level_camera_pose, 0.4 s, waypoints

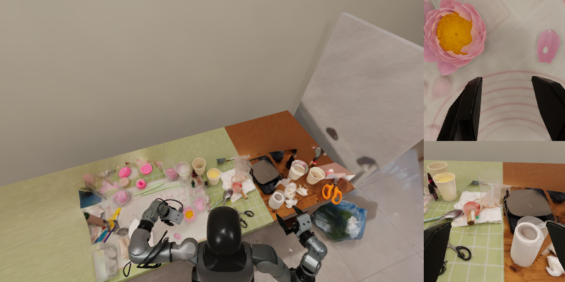R 316 849 273, -38 24 89, 92 2 39, 82. L -198 1009 287, 31 95 -6, -38 7 -92, 45. Camera 1085, -1 78 62, 100 1 0
R579712318462524589592502539082 L451752322531595494462507408045

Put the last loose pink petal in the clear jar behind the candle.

L448760308534592480450500413046
